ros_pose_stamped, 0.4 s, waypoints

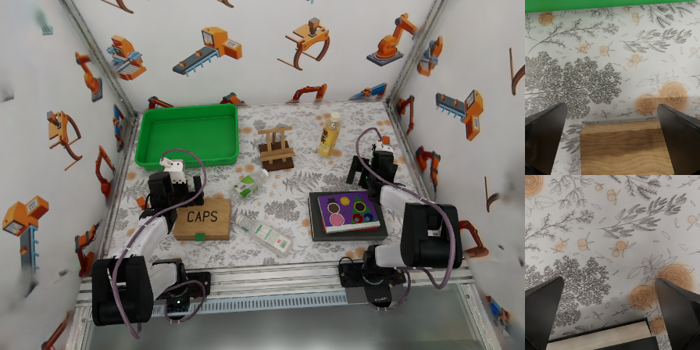R 326 -355 44, 73 -19 -66, -29 -96 -5, 96. L 299 285 66, 80 -13 -59, -10 -99 8, 96. Camera -193 27 950, 52 -1 -85, -5 -100 -2
right_pose: {position: {x: 0.3261, y: -0.3546, z: 0.0436}, orientation: {x: 0.900, y: -0.145, z: 0.409, w: 0.039}}
right_gripper: {position: 0.0960}
left_pose: {position: {x: 0.2991, y: 0.2852, z: 0.0658}, orientation: {x: 0.891, y: -0.024, z: 0.449, w: 0.060}}
left_gripper: {position: 0.0960}

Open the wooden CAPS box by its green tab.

right_pose: {position: {x: 0.2587, y: -0.3695, z: 0.0754}, orientation: {x: 0.885, y: -0.411, z: 0.220, w: 0.030}}
right_gripper: {position: 0.0703}
left_pose: {position: {x: 0.1828, y: 0.2674, z: 0.0930}, orientation: {x: 0.955, y: -0.013, z: 0.297, w: -0.004}}
left_gripper: {position: 0.0482}
